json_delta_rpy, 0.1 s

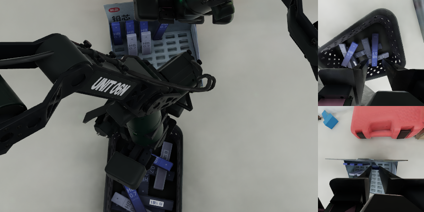R 493 -52 125, 39 30 -87, 15 -95 -26, 17. L 232 -14 67, -9 -9 -99, 86 -51 -3, 31. Camera -13 -13 838, 40 -2 -92, -2 -100 1

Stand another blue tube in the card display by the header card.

{"right": {"position": {"x": 0.1, "y": -0.1, "z": -1.0}, "grip": 0.00}, "left": {"position": {"x": -1.0, "y": -1.0, "z": -5.0}, "grip": 0.41}}
